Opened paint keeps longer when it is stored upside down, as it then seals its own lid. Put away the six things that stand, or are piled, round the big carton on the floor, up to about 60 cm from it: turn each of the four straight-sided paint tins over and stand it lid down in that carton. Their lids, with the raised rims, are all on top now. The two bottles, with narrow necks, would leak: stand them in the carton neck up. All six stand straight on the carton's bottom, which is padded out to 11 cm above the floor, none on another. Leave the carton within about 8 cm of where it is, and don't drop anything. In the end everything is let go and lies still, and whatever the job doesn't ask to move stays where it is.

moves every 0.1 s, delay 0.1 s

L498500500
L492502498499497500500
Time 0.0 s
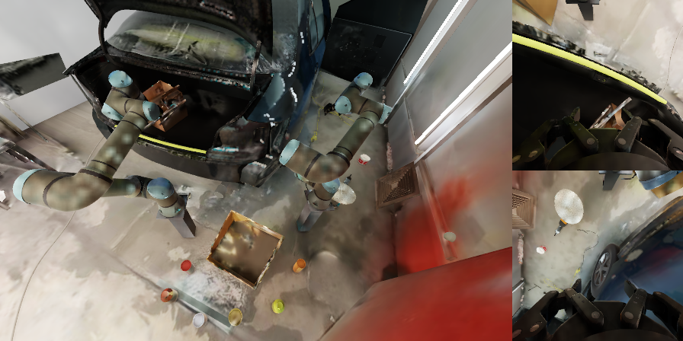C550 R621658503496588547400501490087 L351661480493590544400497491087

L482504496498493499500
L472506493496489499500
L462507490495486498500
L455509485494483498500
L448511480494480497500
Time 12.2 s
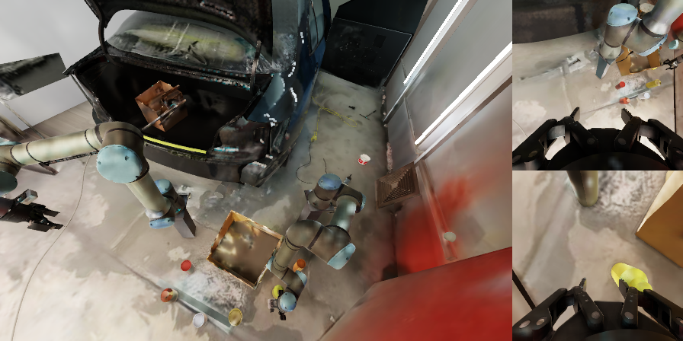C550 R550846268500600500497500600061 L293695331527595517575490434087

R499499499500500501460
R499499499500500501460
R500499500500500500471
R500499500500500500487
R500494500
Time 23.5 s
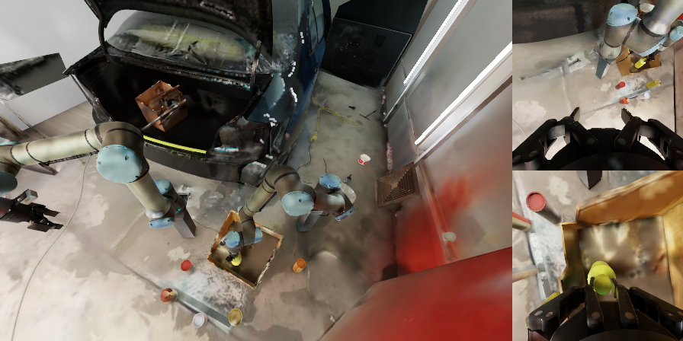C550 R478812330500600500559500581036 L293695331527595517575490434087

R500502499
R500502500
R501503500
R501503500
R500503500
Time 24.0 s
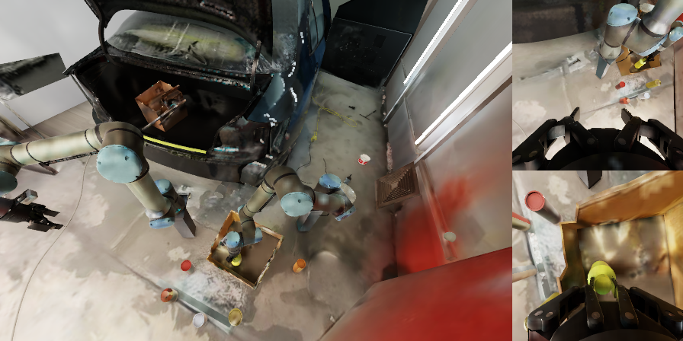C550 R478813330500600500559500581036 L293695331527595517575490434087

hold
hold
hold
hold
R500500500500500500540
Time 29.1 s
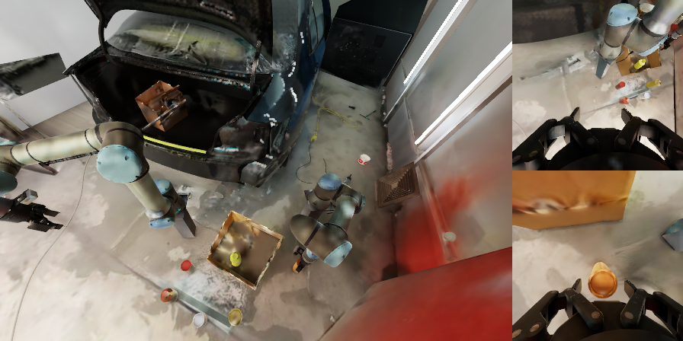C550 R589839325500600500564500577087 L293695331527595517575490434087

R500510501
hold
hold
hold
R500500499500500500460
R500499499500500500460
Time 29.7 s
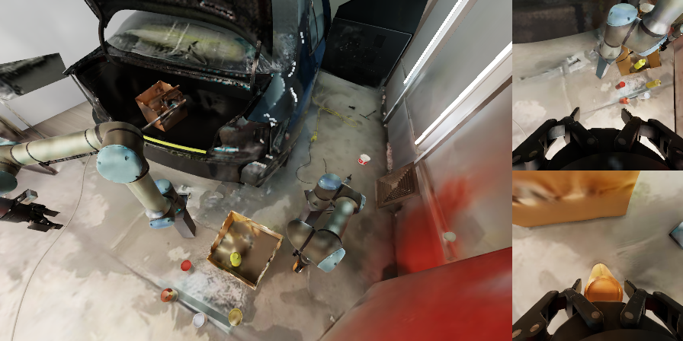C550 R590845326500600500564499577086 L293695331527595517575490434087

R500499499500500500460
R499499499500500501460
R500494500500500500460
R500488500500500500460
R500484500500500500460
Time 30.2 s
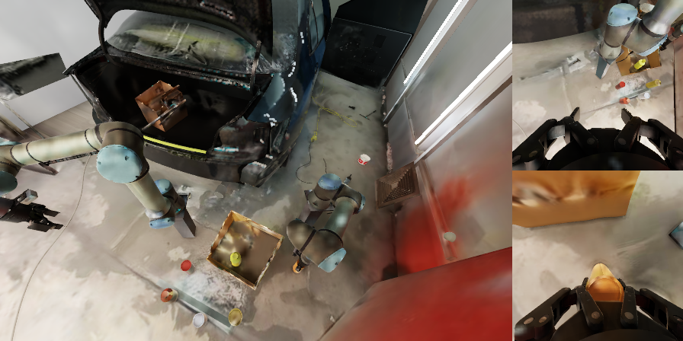C550 R589844326500600500564500577061 L293695331527595517575490434087

R500484500
R500489500
R500495500
hold
hold
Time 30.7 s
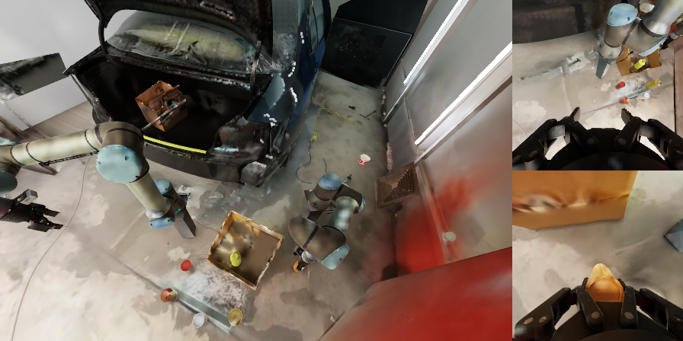C550 R589839325500600500564500577061 L293695331527595517575490434087

hold
R490500492498500502490
R461498469492501510490
R419492438484503521490
R380477412476505531490
R414480439483504522490
R401462435480506526490
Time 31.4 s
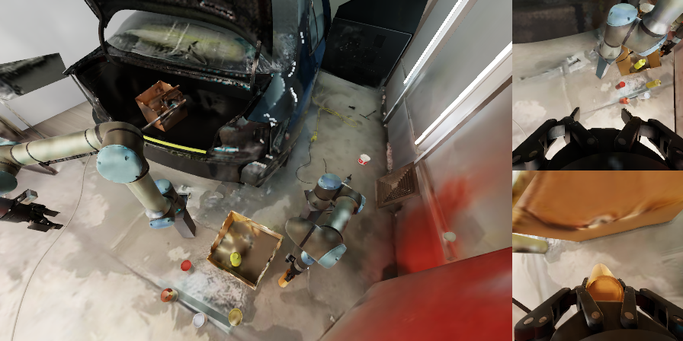C550 R555832299469592477562538569061 L293695331527595517575490434087

R381437430475509533490
R393441437477508530490
R400425453477509530490
R397403461474511534490
R409412467477510530490
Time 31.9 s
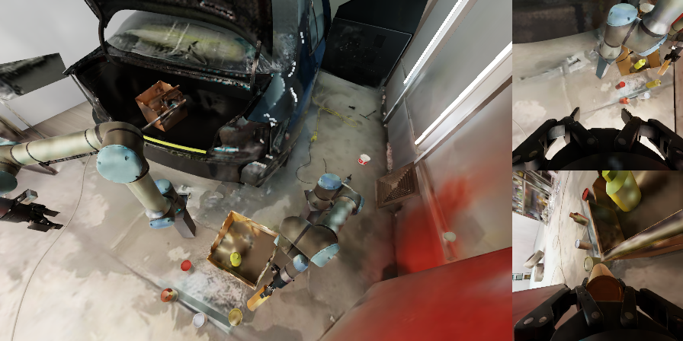C550 R514807276433561458544578544061 L293695331527595517575490434087

R429414485478511527490
R436406495476511528490
R426380500469514536490
R454411511477511527490
R475446511486507516490
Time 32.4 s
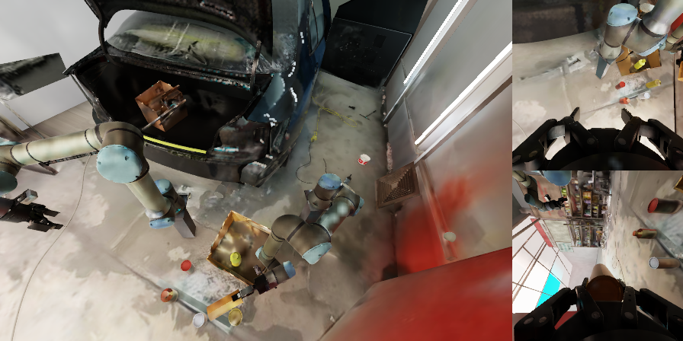C550 R479760269409502459502600500061 L293695331527595517575490434087

R490477507494503507490
R497496502
R499498500
hold
hold
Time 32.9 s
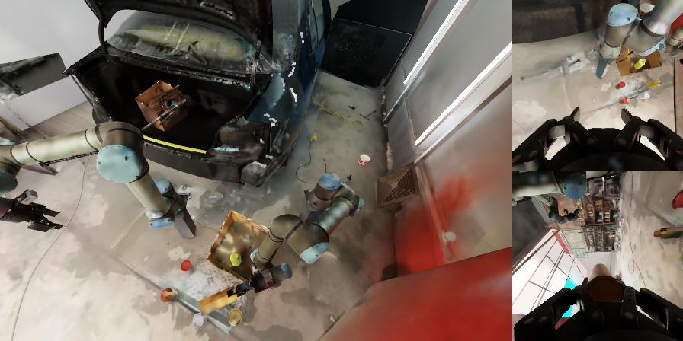C550 R475750271407489464492599491061 L293695331527595517575490434087

hold
L504504493499498498500
L514513474495492493500
L532525446491485485500
L553535421487477477500
L576542404485473470500
L599546397483470465500
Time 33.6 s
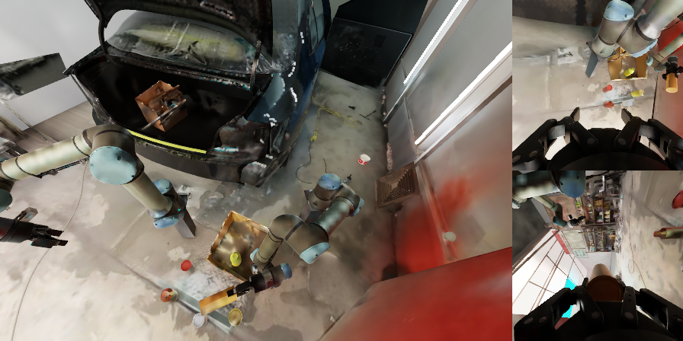C550 R475751271407489464492599491061 L307704310544589514582467454087

L570530433489481476500
L583529436489481475500
L607532433489480470500
L595528443491483474500
L600527453493486474500
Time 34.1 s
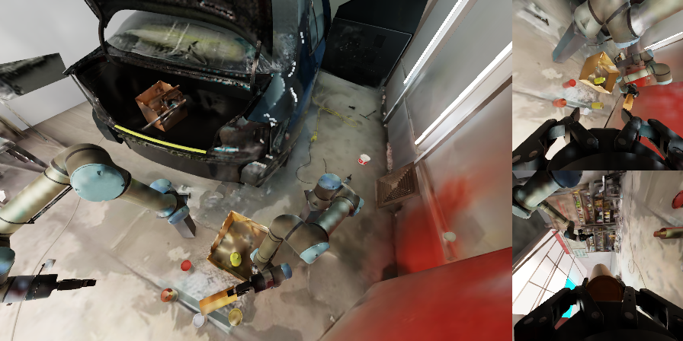C550 R475751271407489464492599491061 L351721275575563520565425492087

L616530457493487472500
L603527463494488476500
L597525475497492479500
L604529482498493479500
L635539484499492474500
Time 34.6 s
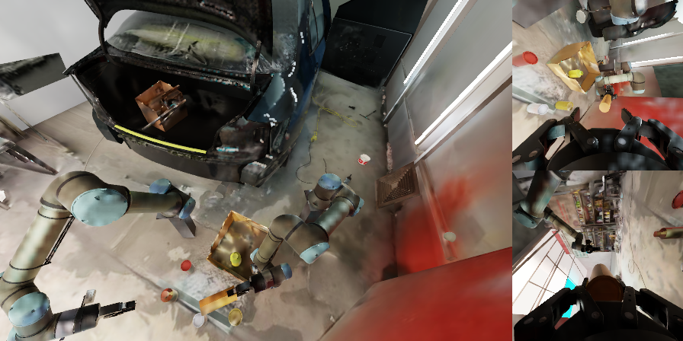C550 R475751271407489464492599491061 L396732260589534530534406508087

L611536494500495481500
L583529500501497487500
L551519502501499492500
L522508502501500496500
L505502500
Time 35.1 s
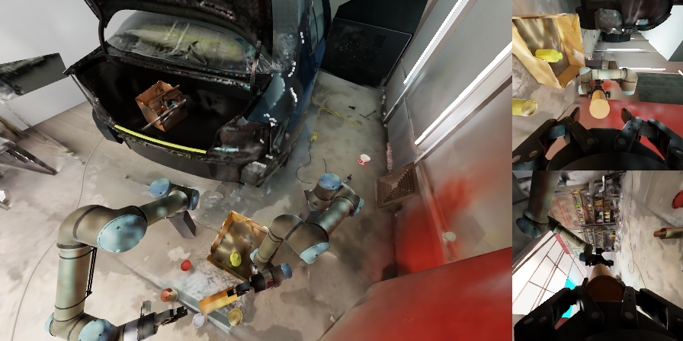C550 R475751271407489464492599491061 L437745258593511536508401509087

hold
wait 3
L522503504500498501500
L562507514499495503500
L578508520499494503500
L551503515500497502500
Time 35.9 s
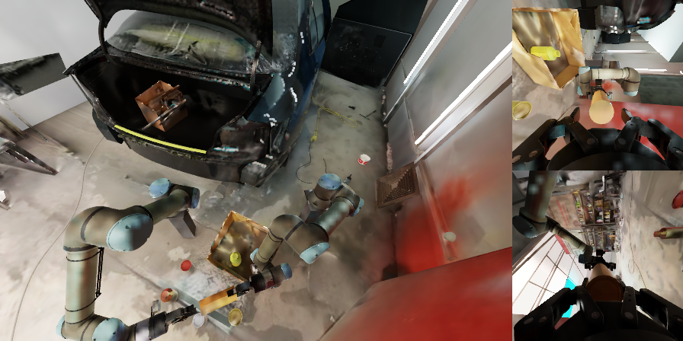C550 R475751271407489464492599491061 L455748262591513540510401509087

L515499504
hold
hold
hold
hold
L499499500499500500460
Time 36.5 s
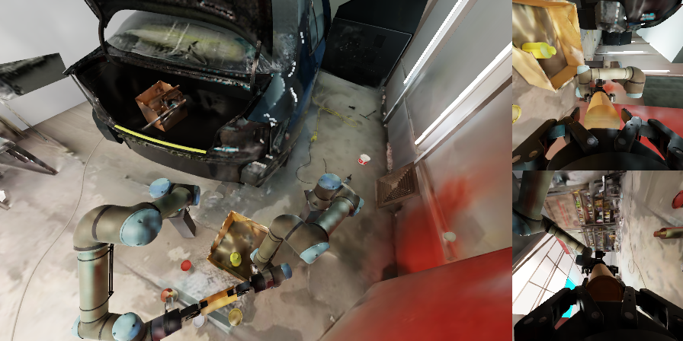C550 R475751271407489464492599491061 L459748264590513540511401509087

L499500500499500500460
L499500500500500500460
L500500500500500500460
L500500500500500500460
L500501500500500500460
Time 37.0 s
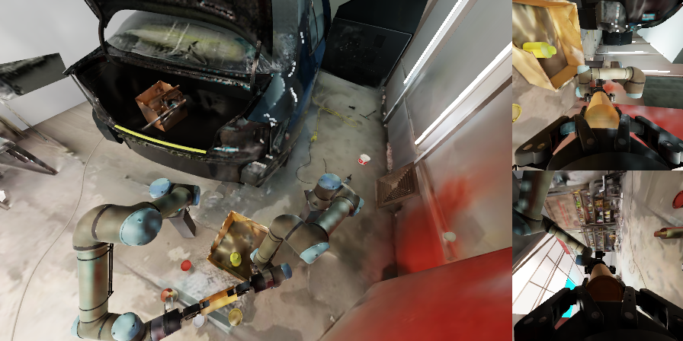C550 R475750271407489464491599491061 L458747263591513540511401509060

L500501500500500500460
hold
R500501500500500500526
R500501500500500500526
R500500500500500500526
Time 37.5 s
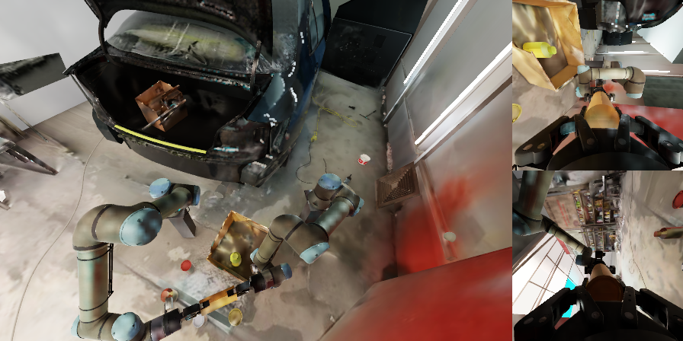C550 R475751271407489464491599491065 L458748263591514540511401510060

R500500500500500500519
R500500500500500500506
hold
hold
R517502506
R548504519
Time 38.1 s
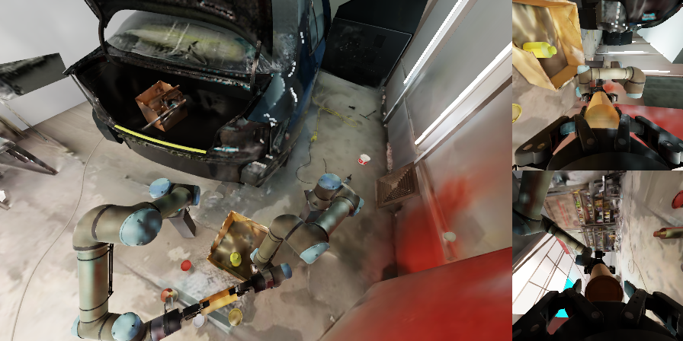C550 R476751272407489464492599491087 L458748263591514540511401510060

R561504524
R539500516
R511498504
R500498499
hold
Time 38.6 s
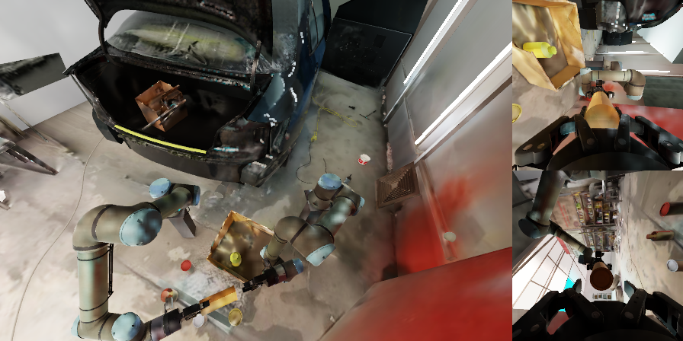C550 R491752278407489464492599491087 L458748263591514540511401510060

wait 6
R520500481500496500500
R567500443500486500500
R613500413500477500500
R585500438500483500500
R560500462500488500500
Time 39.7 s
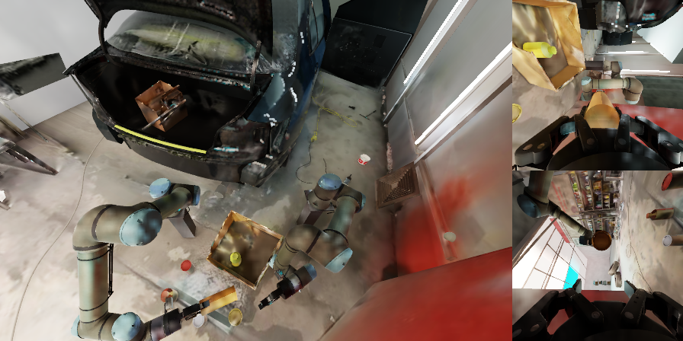C550 R516752258415489448493599490087 L458748263591514540511401510060

R522500487500495500500
R518500490500496500500
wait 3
L503502503500498501490
L509507511498494502490
L519516523495488505490
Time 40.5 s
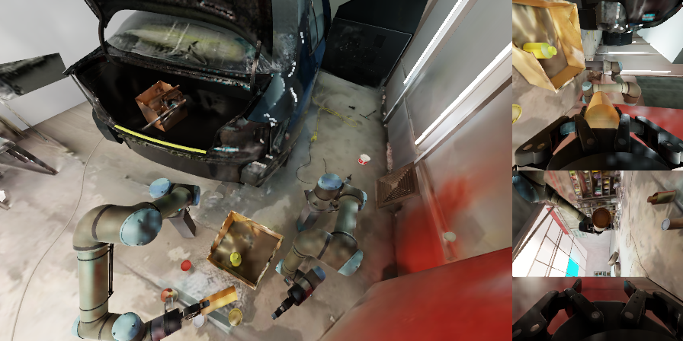C550 R527752252419489442494599489087 L459749265589515543511401510060

L527525533492483508490
L532534542490479511490
L534540545488476513490
L534545547485475515490
L534548544483475516490
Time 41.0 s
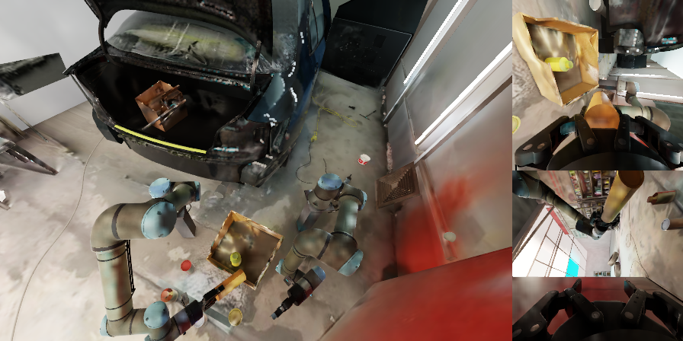C550 R527752252419489442494599489087 L473764283567538564521408532060

L532548540481476516490
L532545532479478516490
L530542527478481515490
L530537521479484513490
L528529516480487510490
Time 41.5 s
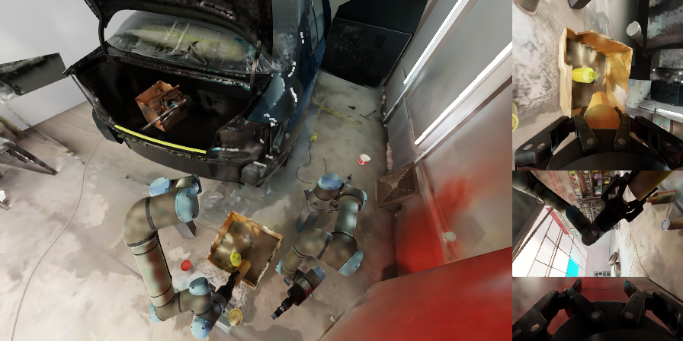C550 R527752252419489442494599489087 L486783297534569564525428564060

L525522511483491508490
L519515508486494505490
L512507503491496503490
L505503502496498501490
L502499500
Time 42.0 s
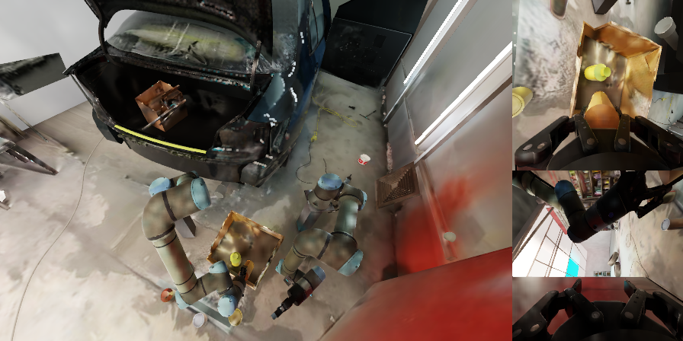C550 R527752252419489442494599489087 L494792301519584550522446582060

L502499499
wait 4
L501503501498498500490
L503513507494495502490
L506526515487490504490
L508537523482486506490
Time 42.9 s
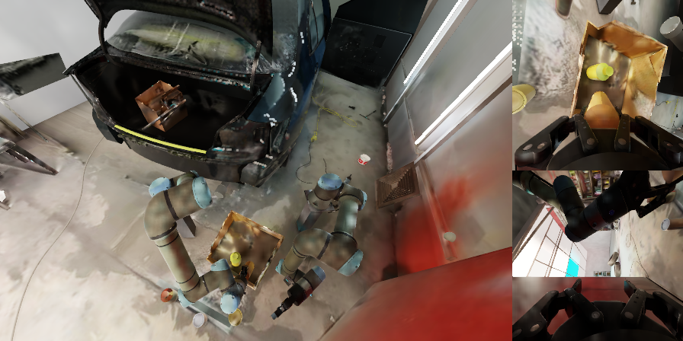C550 R527752252419489442494599489087 L496795303515588545518453587060

L510539525477483506490
L511537525476483505490
L512530524475484504490
L511523521478487503490
L508514517482490502490
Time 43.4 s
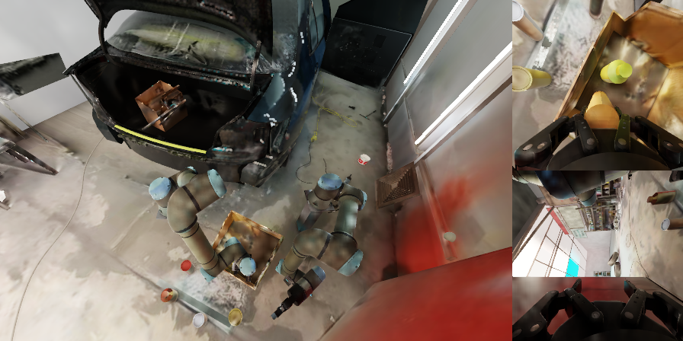C550 R527752252419489442494599489087 L501809313502599514498486599060

L504508511489494501490
L501504506495497500490
L499502502
L499502501
L498502500
